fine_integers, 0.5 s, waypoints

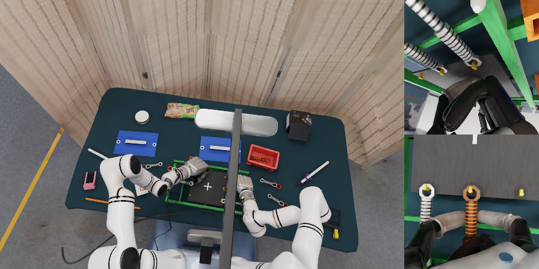R 340 -98 55, -13 34 -93, 99 1 -14, 12, tips 14 97 113, 4 114 148, -8 77 94, -25 82 78, -43 75 77. L 373 43 59, -45 -42 -79, 80 -58 -14, 0, tips 13 98 105, 43 104 136, 34 76 79, 51 74 70, 61 80 51. Camera 14 26 1205, 46 3 -89, 10 -99 2
33960,-9788,5545,-19893,-19531,-2137,1225,1429,9666,11290,450,11354,14783,-804,7747,9397,-2472,8170,7754,-4311,7535,7696,37326,4289,5949,24882,13404,-9315,38,1345,9813,10464,4276,10447,13605,3423,7568,7879,5098,7445,6992,6078,8041,5118

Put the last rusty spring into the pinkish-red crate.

33920,-9390,5945,-20081,-19373,-2150,0,1429,9666,11292,450,11354,14783,-804,7747,9397,-2472,8170,7754,-4311,7535,7696,37334,4279,5940,24869,13407,-9336,0,1380,9805,10569,4251,10313,13534,3423,7568,7878,5098,7445,6991,6078,8041,5117
